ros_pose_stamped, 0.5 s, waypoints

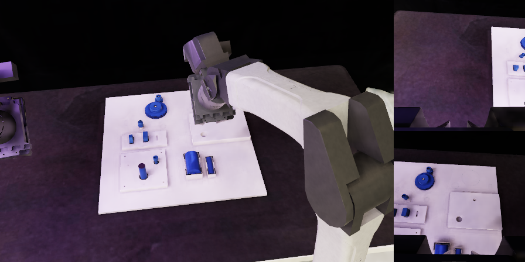R 428 -154 142, 64 -5 -77, -5 -100 2, 30. L 378 227 192, 64 0 -77, 0 -100 0, 25. Camera -128 -10 731, 67 -14 -73, -21 -98 -1
right_pose: {position: {x: 0.4282, y: -0.1540, z: 0.1418}, orientation: {x: 0.939, y: -0.022, z: 0.342, w: 0.018}}
right_gripper: {position: 0.0300}
left_pose: {position: {x: 0.3775, y: 0.2275, z: 0.1922}, orientation: {x: -0.940, y: 0.001, z: -0.340, w: 0.001}}
left_gripper: {position: 0.0250}

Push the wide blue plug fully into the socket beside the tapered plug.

right_pose: {position: {x: 0.3916, y: -0.2071, z: 0.1850}, orientation: {x: 0.941, y: 0.002, z: 0.338, w: 0.006}}
right_gripper: {position: 0.0298}
left_pose: {position: {x: 0.3774, y: 0.2273, z: 0.1923}, orientation: {x: -0.940, y: 0.001, z: -0.340, w: 0.001}}
left_gripper: {position: 0.0251}
